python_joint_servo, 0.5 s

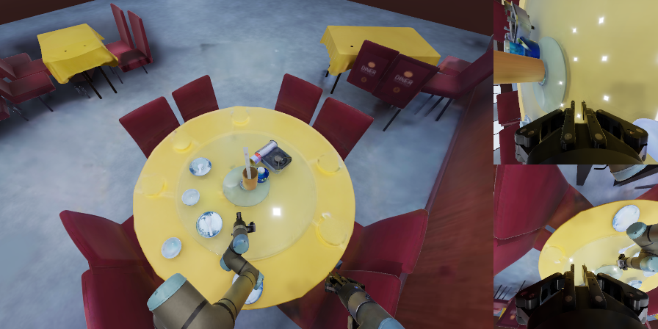R joints 45 -128 111 -95 -71 -41, 369 -303 407, 46 1 -89, -1 100 0, 19. L joints 56 -57 114 -181 -62 -124, 686 90 49, 67 10 -74, -73 -11 -67, 17. Camera 312 24 1224, 55 3 -83, 5 -100 0
right.servo_j([0.789, -2.228, 1.946, -1.652, -1.235, -0.715])
right.gripper.move(0.019)
left.servo_j([0.971, -0.995, 1.994, -3.166, -1.088, -2.160])
left.gripper.move(0.017)

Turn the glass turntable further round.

right.gripper.move(0.020)
left.servo_j([0.897, -0.987, 1.935, -3.010, -0.990, -2.354])
